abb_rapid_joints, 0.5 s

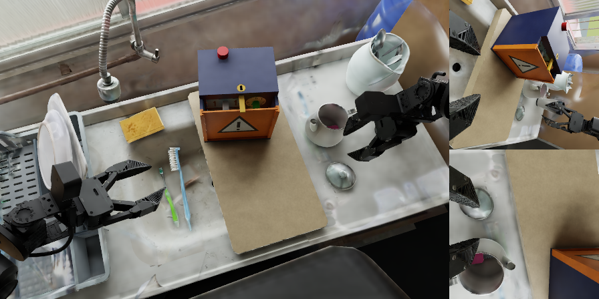R joints -70 -89 94 -117 -26 25 46, 342 -361 132, 9 31 -95, 98 -21 2, 48. L joints -39 76 -69 -120 55 6 -24, 370 96 197, 25 -84 -48, -94 -33 10, 59. Camera 151 12 874, 33 -10 -94, -29 -96 0
T_ROB_R: MoveAbsJ [-70.2,-88.8,94.4,-116.8,-25.7,25.4,45.8], vmax, fine, tool0;
T_ROB_R: g_MoveTo 47.7;
T_ROB_L: MoveAbsJ [-38.7,76.2,-68.9,-119.5,54.7,6.1,-23.9], vmax, fine, tool0;
T_ROB_L: g_MoveTo 59.1;

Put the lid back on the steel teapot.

T_ROB_R: MoveAbsJ [-62.6,-91.5,102.8,-110.7,-33.4,9.3,31.6], vmax, fine, tool0;
T_ROB_R: g_MoveTo 47.9;
T_ROB_L: g_MoveTo 60.2;
